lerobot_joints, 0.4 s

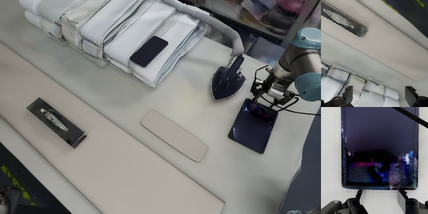R joints 87 -74 125 -140 -90 26, 470 -409 11, 0 0 -100, 47 88 0, 62. L joints 72 -126 112 -104 -81 -15, 380 582 430, 49 1 -87, -1 100 1, 88. Camera 20 -53 686, 51 7 -85, 7 -100 -4
{"right_j1.pos": 87.3, "right_j2.pos": -73.7, "right_j3.pos": 124.5, "right_j4.pos": -140.4, "right_j5.pos": -90.3, "right_j6.pos": 25.7, "right_grip.pos": 71, "left_j1.pos": 72.2, "left_j2.pos": -125.8, "left_j3.pos": 111.7, "left_j4.pos": -104.0, "left_j5.pos": -81.1, "left_j6.pos": -15.4, "left_grip.pos": 100}

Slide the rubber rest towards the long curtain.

{"right_j1.pos": 89.2, "right_j2.pos": -76.4, "right_j3.pos": 128.2, "right_j4.pos": -141.4, "right_j5.pos": -90.3, "right_j6.pos": 27.3, "right_grip.pos": 71, "left_j1.pos": 72.2, "left_j2.pos": -125.8, "left_j3.pos": 111.7, "left_j4.pos": -104.0, "left_j5.pos": -81.1, "left_j6.pos": -15.4, "left_grip.pos": 100}
